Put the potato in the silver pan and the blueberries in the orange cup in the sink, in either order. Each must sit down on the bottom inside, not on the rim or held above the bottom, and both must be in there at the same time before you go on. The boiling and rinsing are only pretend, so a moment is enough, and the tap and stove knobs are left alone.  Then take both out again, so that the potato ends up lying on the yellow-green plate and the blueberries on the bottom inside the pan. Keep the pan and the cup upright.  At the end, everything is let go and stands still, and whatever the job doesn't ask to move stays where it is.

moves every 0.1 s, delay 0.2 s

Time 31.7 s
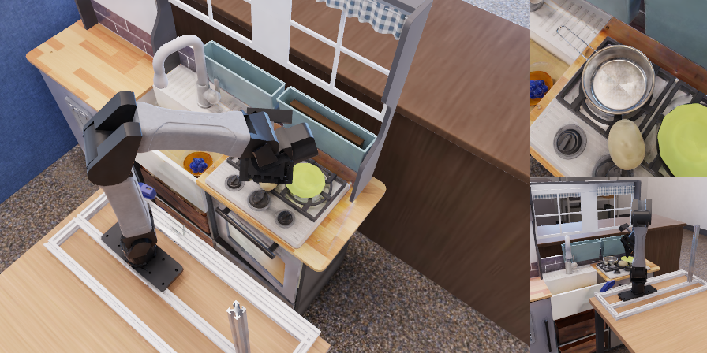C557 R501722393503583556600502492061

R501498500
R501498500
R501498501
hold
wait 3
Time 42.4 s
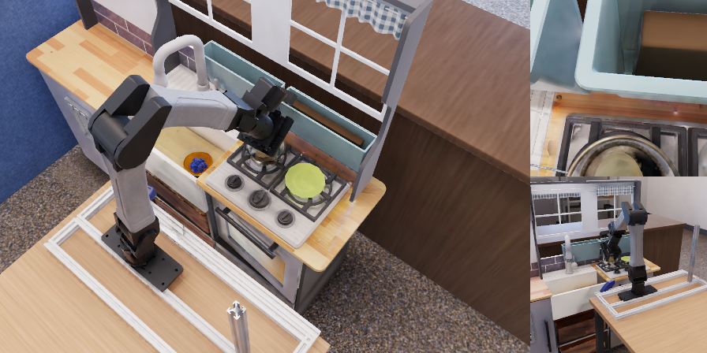C557 R501735424532584545582499443055

hold
hold
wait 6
R499501499
hold
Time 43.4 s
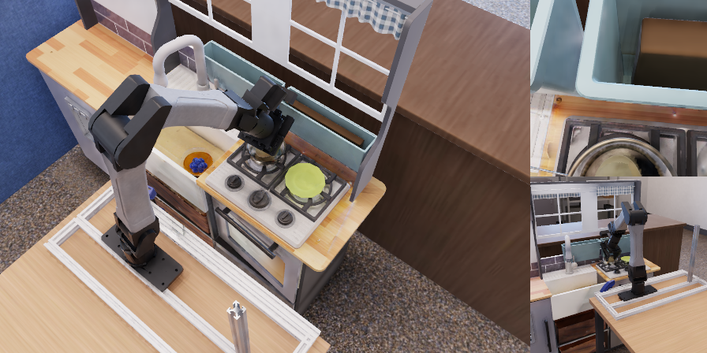C557 R502735424532583545582499443055

R499501499500500500495
R499501499500500500495
R499501499500500500493
R500501499500500500493
R500500499500500500495
R500501499500500500493
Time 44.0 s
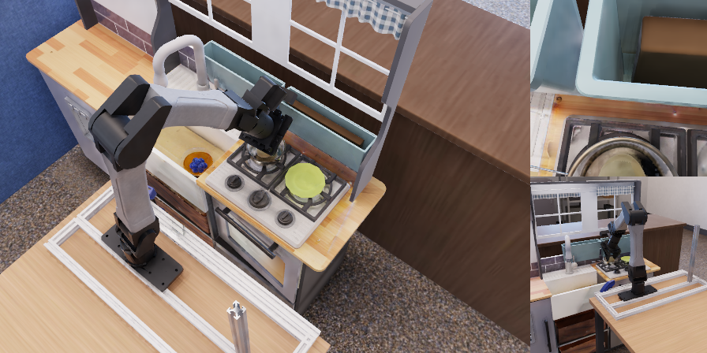C557 R502735424532583545582499443044

R499501499500500500495
R499501499500500500495
R499501499500500500493
R499501499500500500495
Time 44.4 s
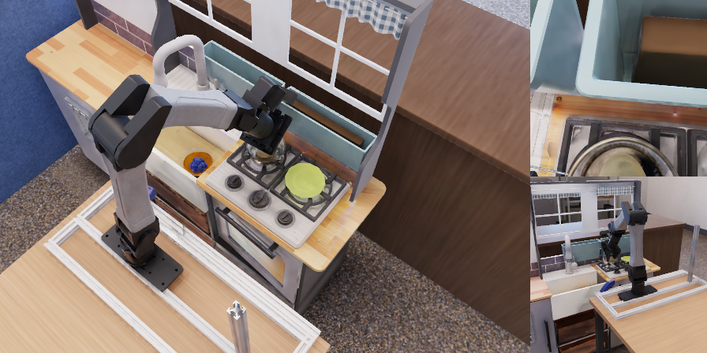C557 R502735424532583545582499443042

R499501499500500500495
R499501499500500500507
R499490498
R499479497
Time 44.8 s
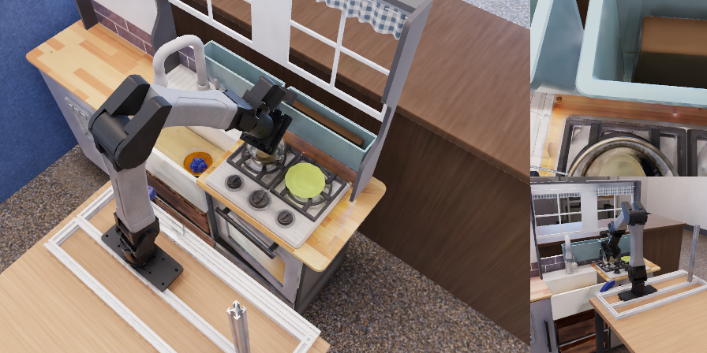C557 R502735424532583545582499443041

R504465487
R511451479
R521452472502499498500
R525462466502498498500
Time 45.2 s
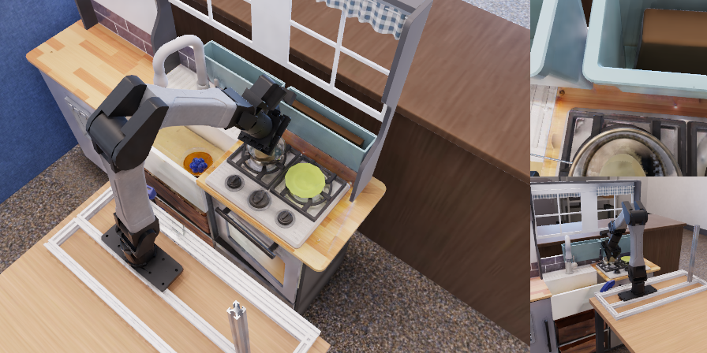C557 R501730421530585543582500443041

R521476464501497500500
R517487465500495501500
R515488470500494501500
R516488477501494499500
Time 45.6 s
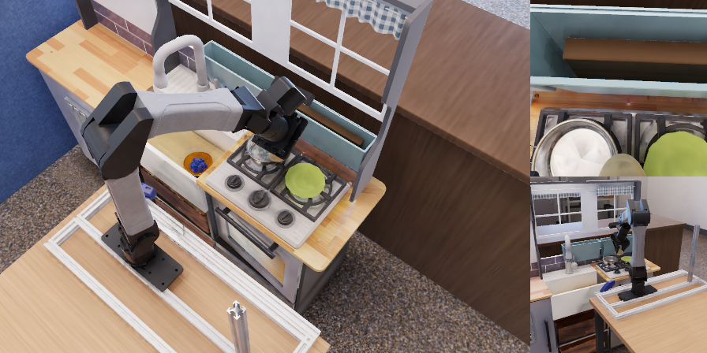C557 R510722409533584543580500439041

R515489483502494499500
R510492492502494499500
R508495493501495500500
R508495494501496500500
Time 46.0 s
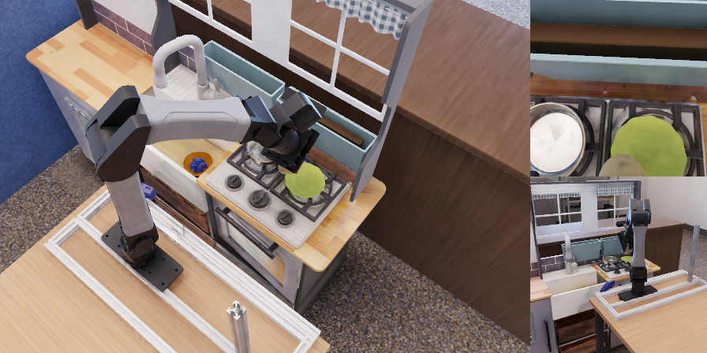C557 R515720401533584544580499440041

R509494493501496500500
R510493493501497500500
R509493494501497499500
R508494496502497499500
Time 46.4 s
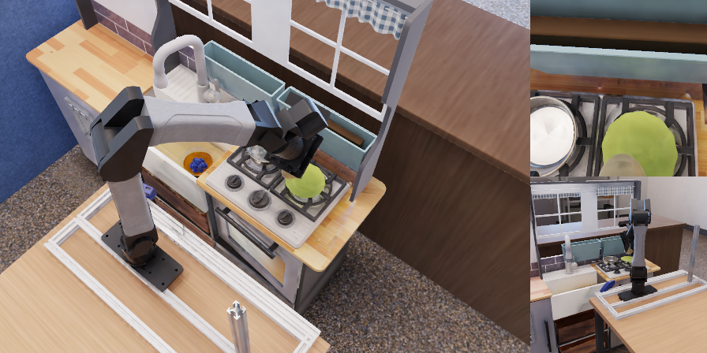C557 R517720398532584544581500442041

R508494495502497500500
R508495495
R507494498
R505494500
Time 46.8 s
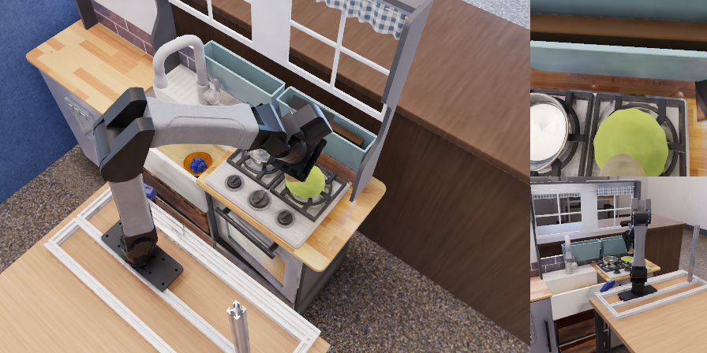C557 R518720396531584544582500442041

R504494502
R504494502
R504495502
R504495502
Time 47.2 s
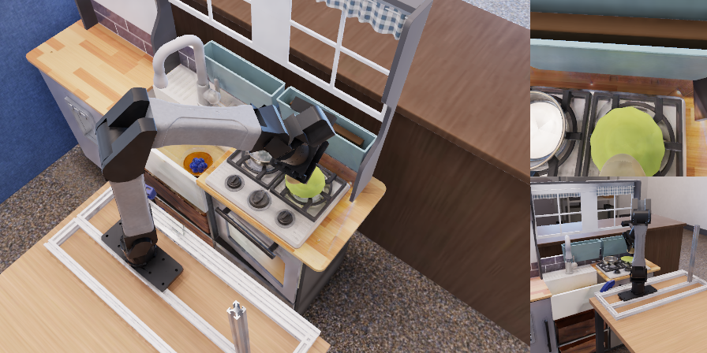C557 R518720395531584545582501443041

R504495502
R502497501
hold
hold
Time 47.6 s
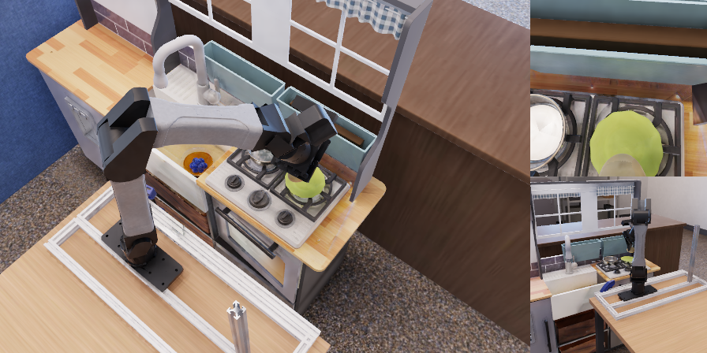C557 R520719396531583546583500444041

hold
hold
hold
R506510506499501499500
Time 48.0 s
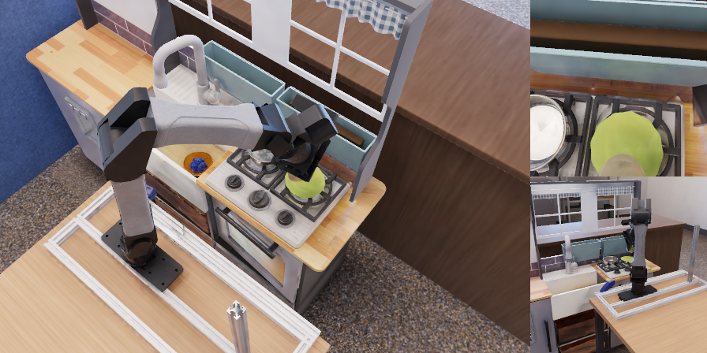C557 R519719396530583546583501444041

R511520511
R512519511
R512520511499502498500
R510517510499502496500
R510518509499502496500
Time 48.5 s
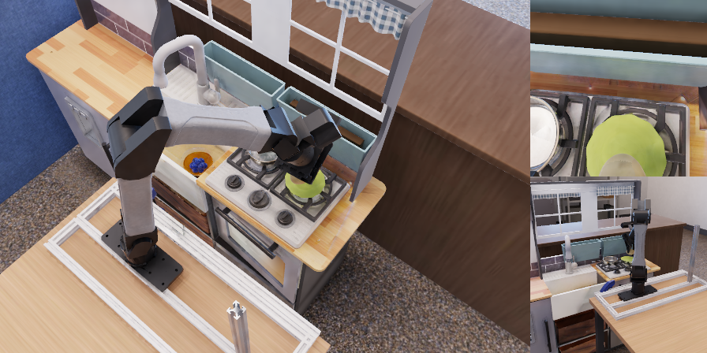C557 R521725398528584546583502445041

R507518506499503497500
R505518504499503499500
R504515503499503499500
R503514503
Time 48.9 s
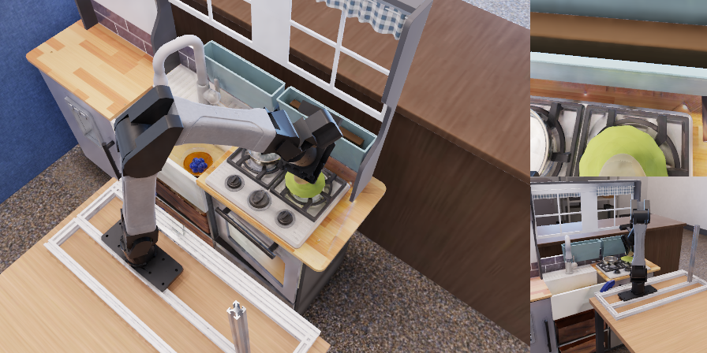C557 R523729400530584546583500445041

R502513503
R501514503
R501515503
R500514502
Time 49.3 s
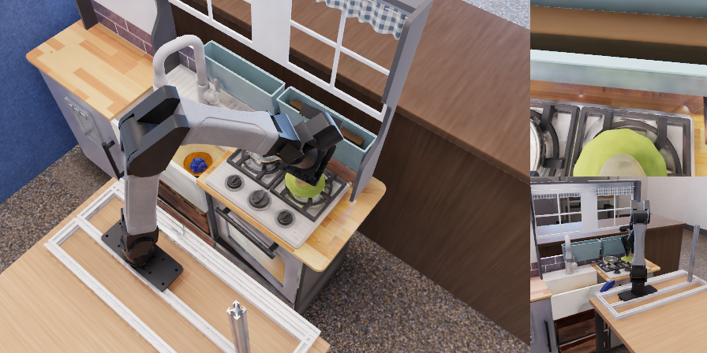C557 R524731401531584546583500444041

R499511502
R499508501
R500506501
R499506501
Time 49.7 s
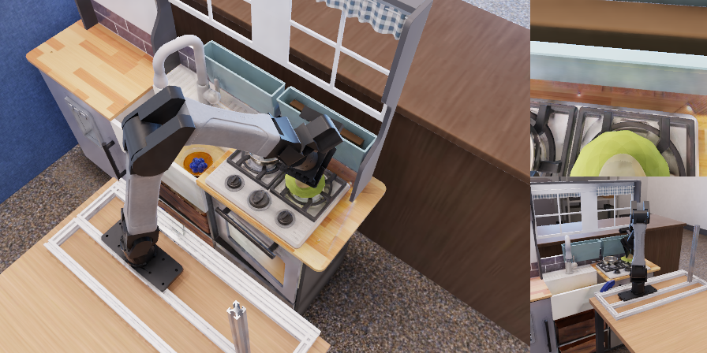C557 R525733401531584546583500444041

R499506501
R499505500
R500503500
hold
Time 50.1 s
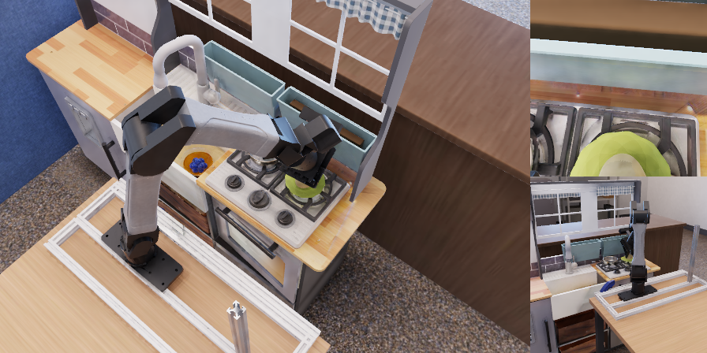C557 R524734401531584545583499444041

hold
hold
hold
hold
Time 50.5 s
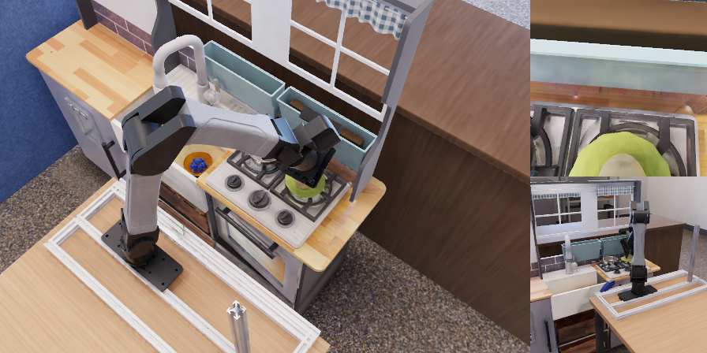C557 R525734401532584544582499443041

R499501500500499500514
R498501500500499500513
R496490497500499500508
R495477495
R483466497500501500500
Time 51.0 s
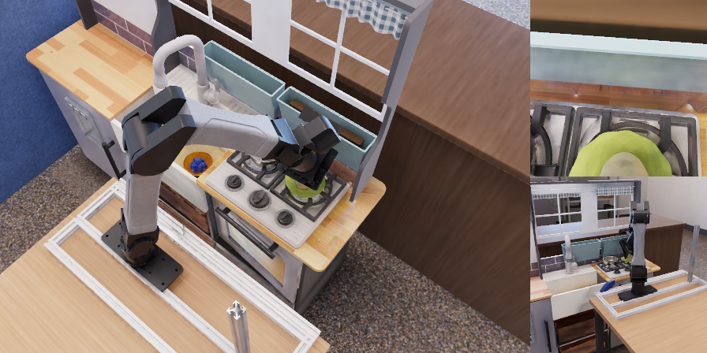C557 R524735401532584544582499443055

R472455499500503500500
R463459506500505499500
R455473510499506501500
R450491510497507504500
